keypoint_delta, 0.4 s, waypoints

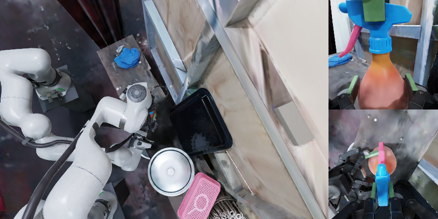R -94 977 162, 0 100 0, 57 0 82, 17. L -93 1086 165, 31 -1 95, 95 0 -31, 77. Camera 1188, 0 99 16, 100 0 0

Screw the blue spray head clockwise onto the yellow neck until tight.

R500511499506500519497500481 L500500500465500511535500489
